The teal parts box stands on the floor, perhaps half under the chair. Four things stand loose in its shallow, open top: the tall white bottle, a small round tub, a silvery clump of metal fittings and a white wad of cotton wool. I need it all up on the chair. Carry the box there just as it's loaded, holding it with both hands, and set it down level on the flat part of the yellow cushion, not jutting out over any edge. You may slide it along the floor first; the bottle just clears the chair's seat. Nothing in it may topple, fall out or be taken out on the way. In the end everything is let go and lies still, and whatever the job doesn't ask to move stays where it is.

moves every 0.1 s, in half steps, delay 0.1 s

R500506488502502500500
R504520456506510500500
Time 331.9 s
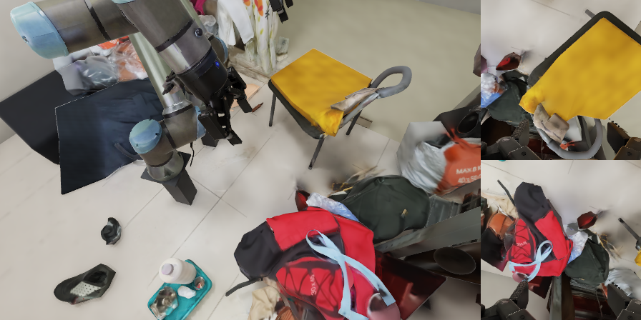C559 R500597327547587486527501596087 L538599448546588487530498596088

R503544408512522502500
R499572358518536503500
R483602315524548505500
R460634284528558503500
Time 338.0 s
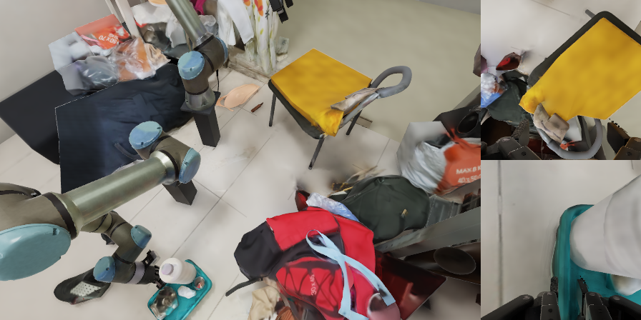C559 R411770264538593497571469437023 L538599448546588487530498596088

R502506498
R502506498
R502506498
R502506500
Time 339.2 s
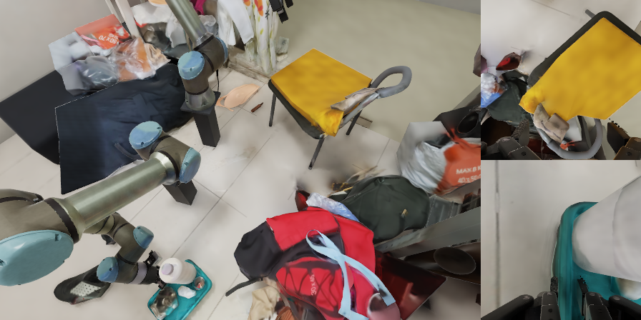C559 R412773263538593497571469437023 L538599448546588487530498596088

hold
hold
hold
R500500500500500502488
R500500500500500502488
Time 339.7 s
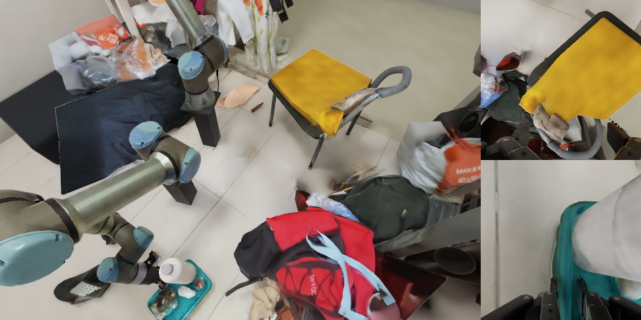C559 R412774263537593497571469437023 L538599448546588487530498596088

R500500500500500502478
R500500502500500500489
R500500502500500500490
R502500502500500500494
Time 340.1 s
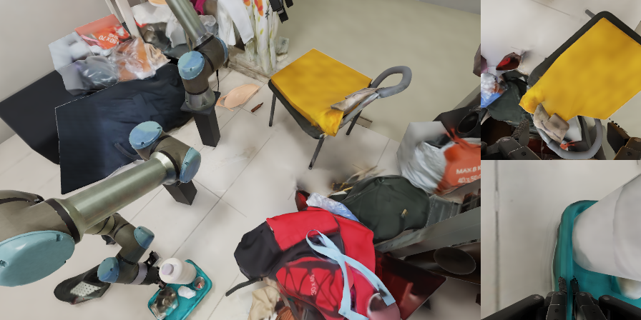C559 R412774263537593497571469437007 L538599448546588487530498596088

R502500500500500500494
R500498500500500500494
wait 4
R498498502500494500494
R496496506500488500494
R494496510498478500494
R490498512498474500494
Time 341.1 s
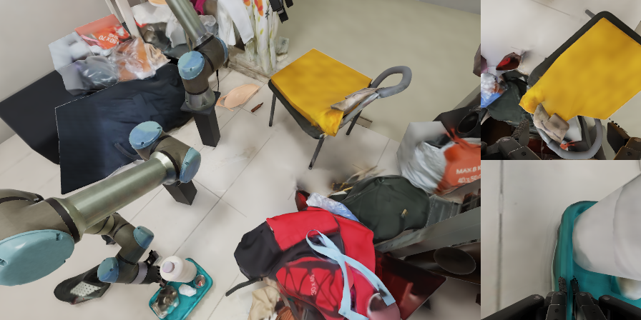C559 R412773265537593499574469440007 L538599448546588487530498596088

R489498514498470500494
R489498516500468502494
R493498516500468502494
R495498516500466502494
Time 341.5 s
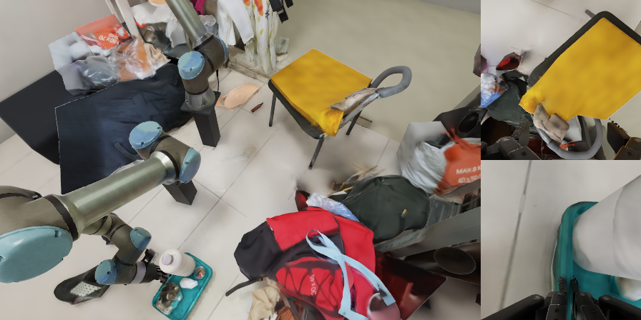C559 R411773268537593505584469455006 L538599448546588487530498596088

R497498516498468500494
R497498516498466500494
R499498516498468500494
R501498518500466500494
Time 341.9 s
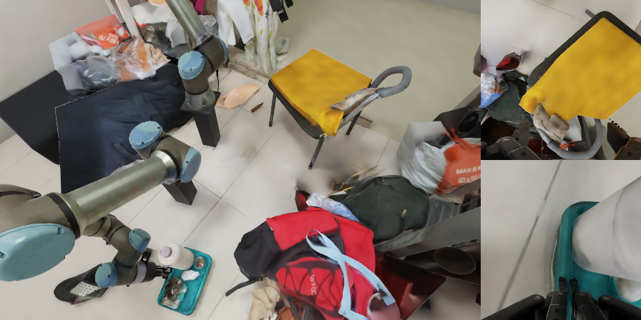C559 R411773271535593512591469474006 L538599448546588487530498596088

R503498518500468500495
R505500518500466500495
R507500518500468502495
R509500522500466502495
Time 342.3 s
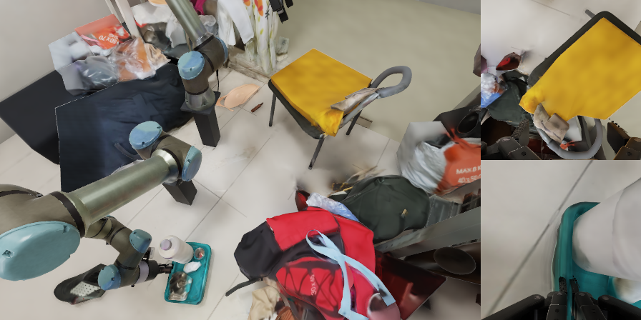C559 R412773275532593519595468493006 L538599448546588487530498596088

R511500524500466502495
R500500500500500500495
hold
R492498488502522498495
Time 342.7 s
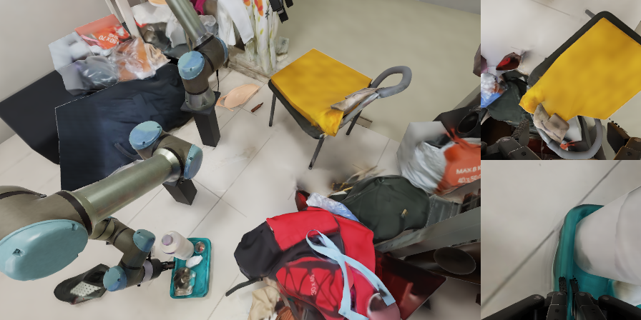C559 R413772277530593523595469503006 L538599448546588487530498596088

R494494490
R492496488
R494496492
R496498494
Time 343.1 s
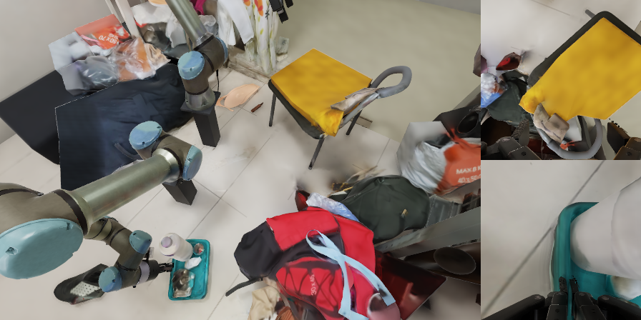C559 R412772276532592522595468498005 L538599448546588487530498596088

R496498496
R498498496
R498500496
R498500496
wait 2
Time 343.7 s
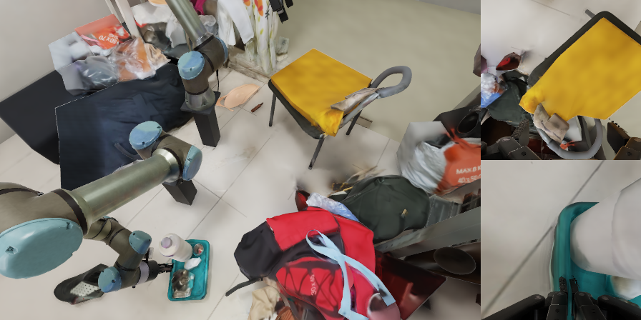C559 R412772275531592522595468498005 L538599448546588487530498596088

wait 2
R500502500
hold
R500504500500500500514
R502506502500500500510
R502508502500500500510
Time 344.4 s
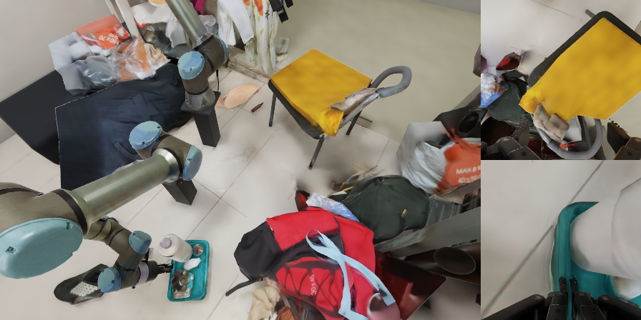C559 R412772275531593521595468498011 L538599448546588487530498596088

R502508504500498500500
R504506506
R502506504500496502500
R502508504
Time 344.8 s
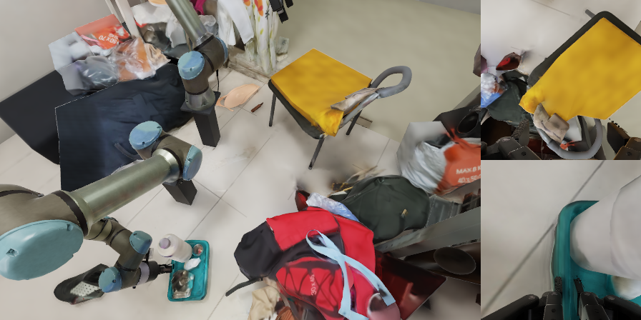C559 R412772274531593521595469499015 L538599448546588487530498596088

R502510506500496502500
R502506506502496500495
R502504506502498500495
R502502506502500498486
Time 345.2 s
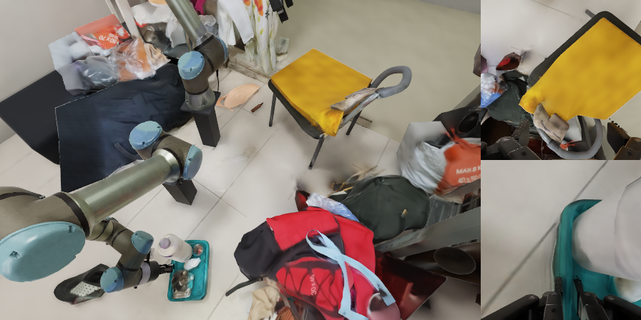C559 R412773274530593521595470501012 L538599448546588487530498596088

R500500502500500500490
R502500504500500500491
R502500504502500500494
R502500504502500500494
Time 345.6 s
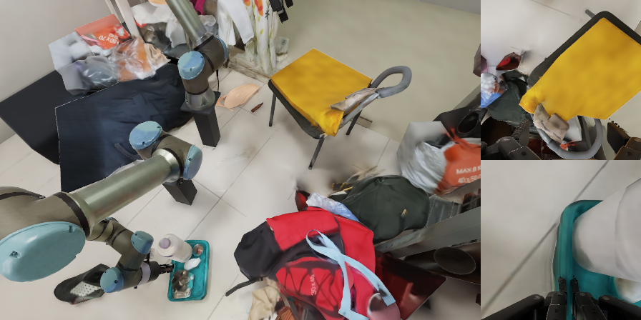C559 R412773275529593521595470501007 L538599448546588487530498596088

R502500502500500500494
R500500500
hold
hold
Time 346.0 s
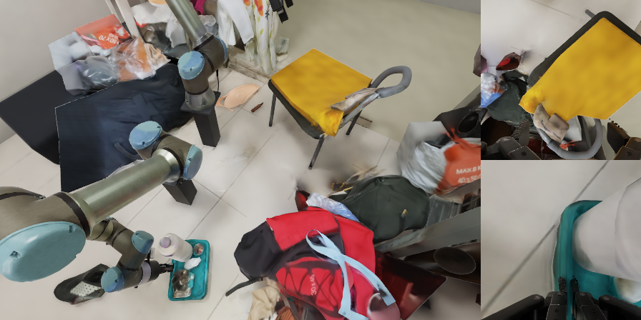C559 R412773275529593521595470501007 L538599448546588487530498596088

hold
R502500502500494500494
R504498506500490500494
R508498512500484500494
R509498516500482500494
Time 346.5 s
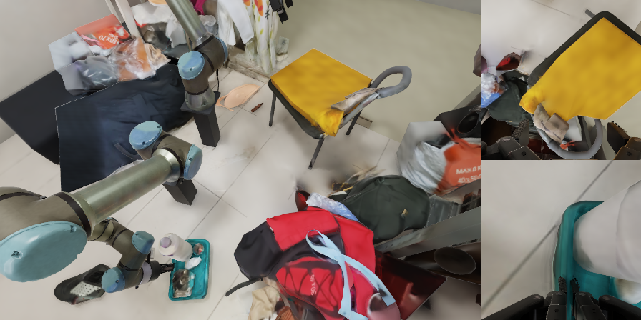C559 R412773276529593522595469504007 L538599448546588487530498596088

R509498516500482500494
R507498516500482500494
R509498516500482500494
R511498518500480500494
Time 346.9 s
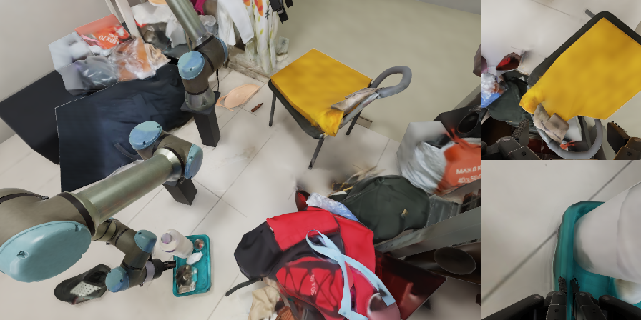C559 R414773278527593525594469515007 L538599448546588487530498596088

R513498519500482500494
R511498518500482500494
R513498519500482500494
R513498519500482502494
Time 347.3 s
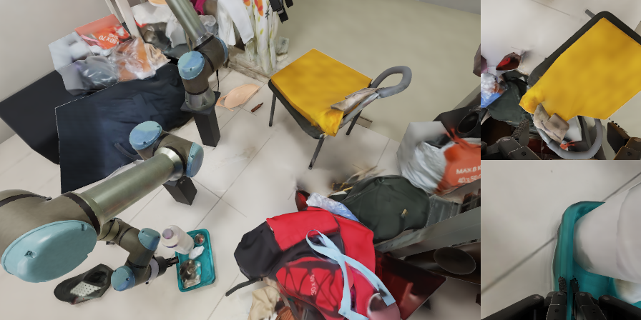C559 R416773281524593528592469525006 L538599448546588487530498596088

R515498521500482502494
R515498521500482502494
R515500523500482500494
R517500523500482500494
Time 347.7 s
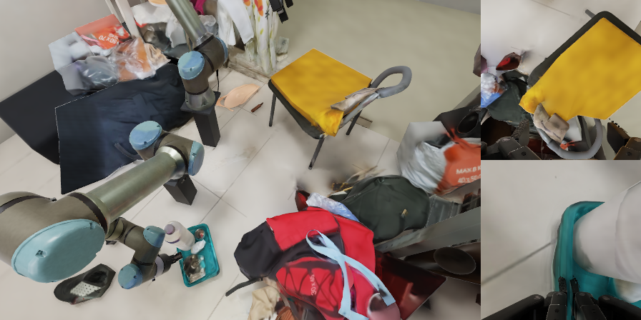C559 R419773285520593531588469535006 L538599448546588487530498596088

R517500525500484500494
R519498525502484500494
R519500527502484500494
R521500527500482500494
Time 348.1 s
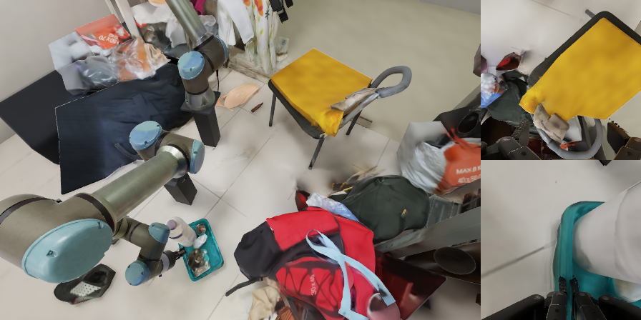C559 R423773289517593533584469545006 L538599448546588487530498596088

R523500529500484500494
R523500529500484500495
R515500521500490500495
R515500521500490500495
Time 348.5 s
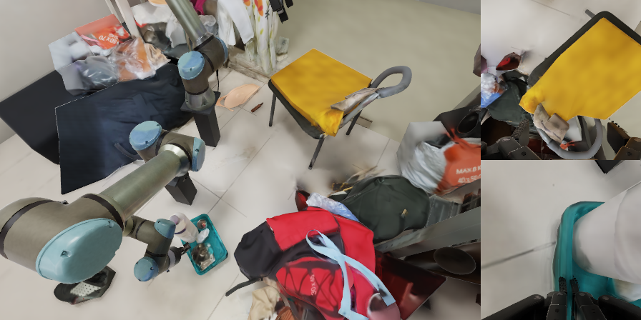C559 R426773293514593534580469552006 L538599448546588487530498596088

R517500523502490500495
R517500523502490500495
R515500523502490500495
R517500525500490500495
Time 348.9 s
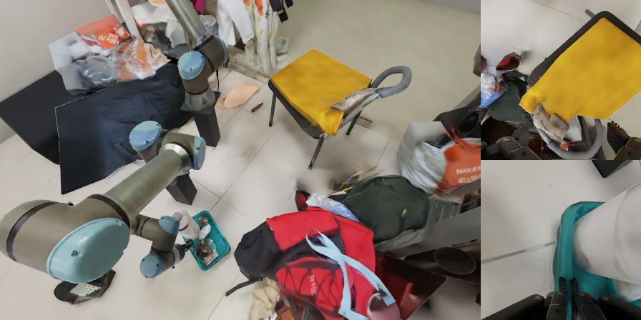C559 R429773296512593535576469557006 L538599448546588487530498596088

R517500523500490500495
R517500525500492500495
R500500500500500500495
R500500500
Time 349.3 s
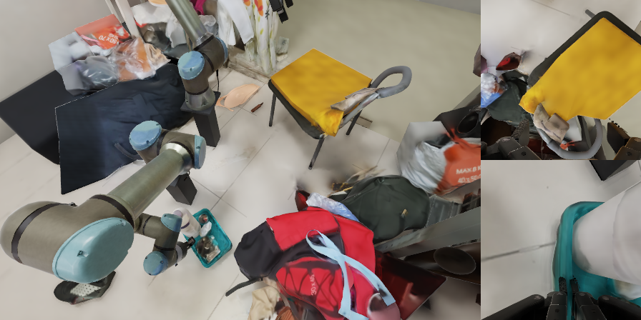C559 R431773299510593535574469560006 L538599448546588487530498596088

R488490488
R481490477
R481492473
R492498490
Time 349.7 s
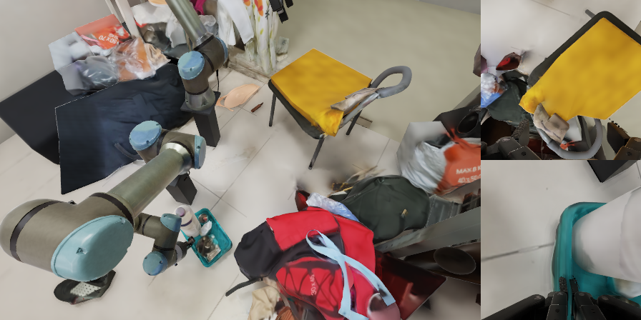C559 R430772297511593535574469559005 L538599448546588487530498596088

hold
hold
hold
hold
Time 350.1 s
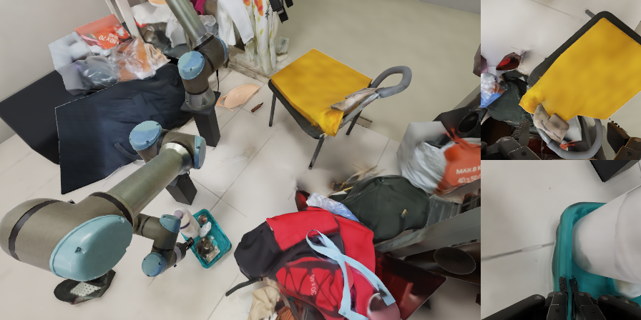C559 R429772297511593535574469559005 L538599448546588487530498596088

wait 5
R504500502
R506500506
R510500510500496500495
R513500515
R517502519502494500495
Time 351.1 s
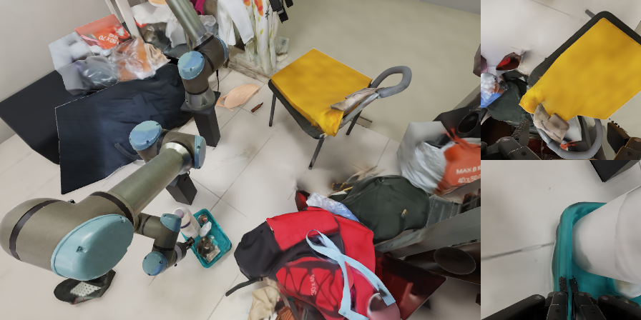C559 R430771297510593534574470560005 L538599448546588487530498596088

R517502521502494500495
R513502519502494500495
R513502517
R515502519502496498495
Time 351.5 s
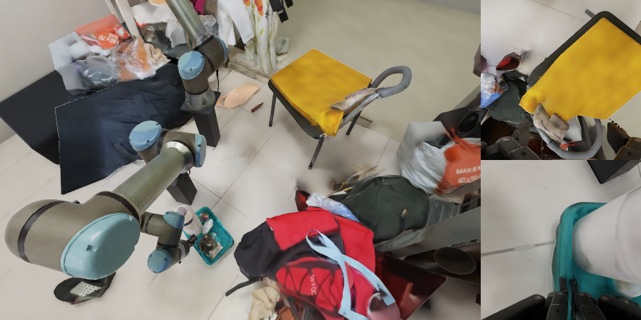C559 R432771299509593535572470563005 L538599448546588487530498596088

R513502519
R513502519502494498495
R515502517
R515502519502496500495
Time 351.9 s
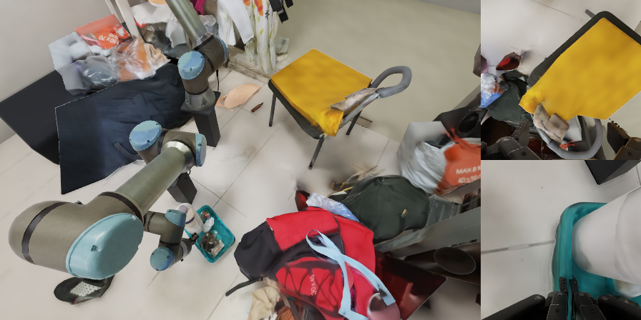C559 R434771302508593535570469565005 L538599448546588487530498596088

R513502519502496500495
R513502519
R513502519500496500496
R513502519500496500496
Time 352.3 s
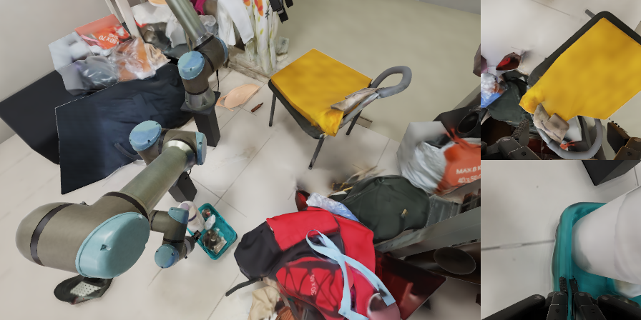C559 R436771304507593536568469566005 L538599448546588487530498596088

R515502519
R513502517
R513502517502496500496
R515502519
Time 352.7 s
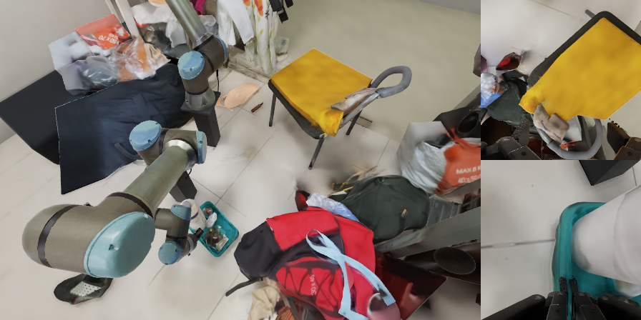C559 R438771306506593535567470568005 L538599448546588487530498596088

R513502519
R513502519502498498496
R515502519502496498496
R515502519
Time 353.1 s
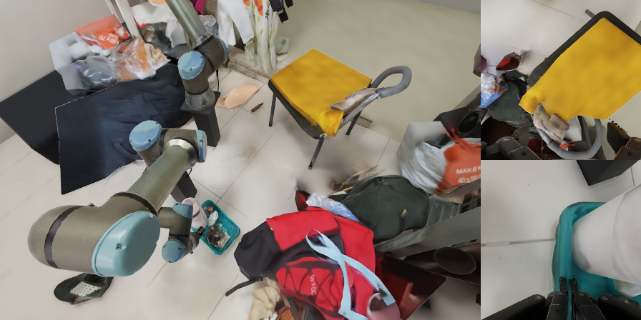C559 R440771308506593536566470569005 L538599448546588487530498596088

R513502519
R513502519502498500496
R513502519
R513502517502496500496
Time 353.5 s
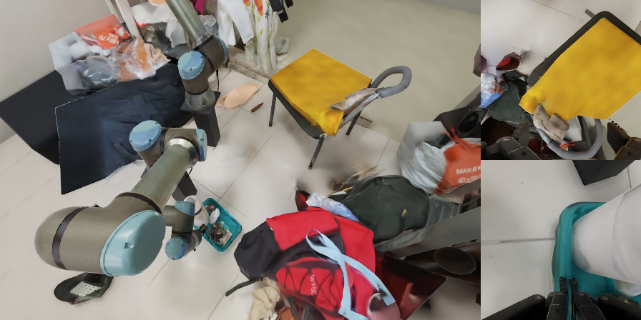C559 R443771310505593536564469570005 L538599448546588487530498596088

R513502519
R515502519
R513502519500498500496
R515502519
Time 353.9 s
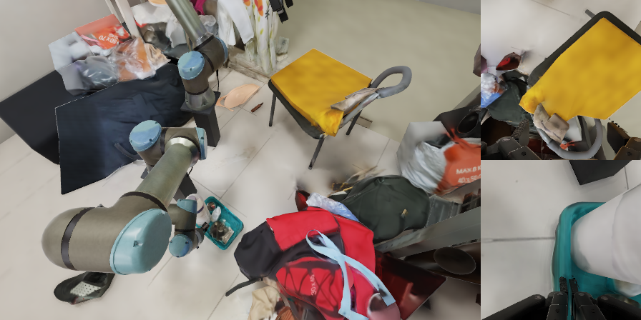C559 R445771312504593536563470571005 L538599448546588487530498596088

R513500519
R513500519502498498496
R513502519
R513502519502496500496
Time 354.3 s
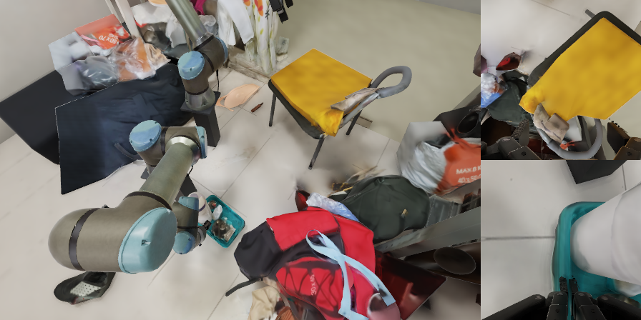C559 R447771314504593536562470572005 L538599448546588487530498596088

R513502519
R515500519
R511500514
R513502517502498498496
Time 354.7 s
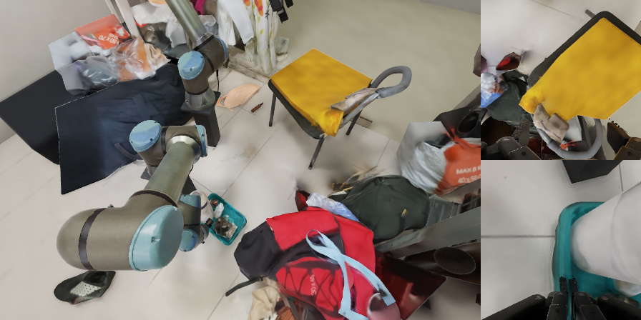C559 R449771317503593536562470573004 L538599448546588487530498596088

R513502519
R515502521
R513502521502498500496
R513502519
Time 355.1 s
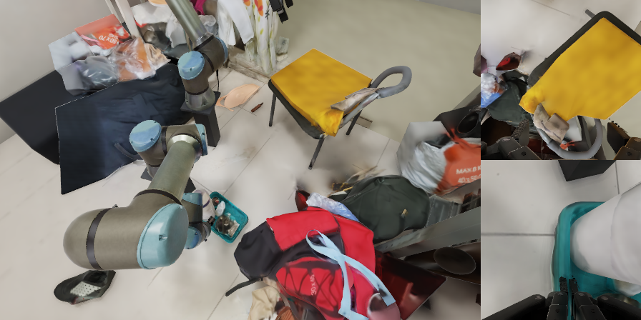C559 R451771319503593536561469573004 L538599448546588487530498596088

R511502516
R513500517
R515502519500498500496
R513502519
